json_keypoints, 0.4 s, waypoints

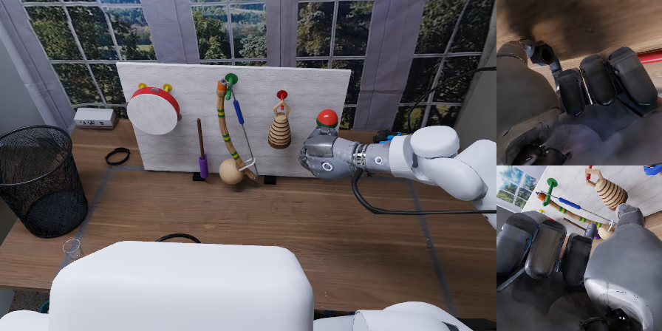R 499 -197 371, 95 1 -30, 3 -100 5, 36, tips -47 -145 227, -43 -189 227, -17 -149 123, 4 -150 118, 19 -160 112. L 353 -71 11, -1 -49 -87, 100 -6 3, 20, tips -66 145 222, -67 176 223, -34 144 125, -13 145 122, 3 152 114. Camera -144 -37 954, 71 0 -71, 0 -100 0
{"right": {"points": [384.4, -198.3, 407.1, 498.1, -168.9, 369.7, 499.6, -224.7, 372.4], "thumb": [-47.2, -145.5, 227.3], "index": [-42.6, -189.3, 226.9], "middle": [-16.7, -148.7, 122.8], "ring": [3.8, -149.8, 117.8], "little": [18.9, -159.9, 111.7]}, "left": {"points": [354.2, -12.5, 115.5, 373.4, -72.5, 11.4, 333.5, -69.9, 10.2], "thumb": [-66.4, 145.3, 222.0], "index": [-67.1, 176.3, 223.3], "middle": [-34.5, 144.2, 124.5], "ring": [-12.6, 144.6, 121.8], "little": [3.4, 152.5, 113.6]}}

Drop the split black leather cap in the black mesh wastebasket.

{"right": {"points": [352.7, -286.7, 420.1, 468.3, -268.6, 380.5, 463.7, -326.8, 383.5], "thumb": [-47.1, -145.6, 227.3], "index": [-42.5, -189.1, 226.9]}, "left": {"points": [354.8, -12.9, 115.6, 363.4, -71.9, 11.0, 343.5, -70.5, 10.5], "little": [3.3, 152.6, 113.5]}}
